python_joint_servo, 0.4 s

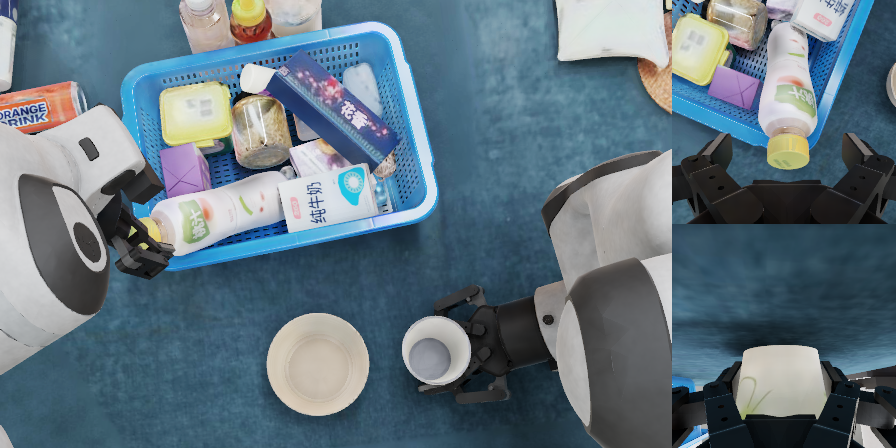R joints 18 27 -20 -152 82 111 -43, 293 -96 20, -10 86 -50, -99 -12 1, 57. L joints 9 -13 -12 -153 -32 146 39, 440 203 198, 16 -26 -95, -87 -49 -1, 85. Camera 161 22 1031, 29 -2 -96, -8 -100 0
right.servo_j([0.318, 0.472, -0.354, -2.648, 1.439, 1.929, -0.748])
right.gripper.move(0.057)
left.servo_j([0.163, -0.227, -0.205, -2.670, -0.564, 2.545, 0.685])
left.gripper.move(0.085)

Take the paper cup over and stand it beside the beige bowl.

right.servo_j([0.321, 0.470, -0.354, -2.649, 1.439, 1.932, -0.748])
right.gripper.move(0.085)
left.servo_j([0.152, -0.190, -0.209, -2.671, -0.587, 2.582, 0.701])
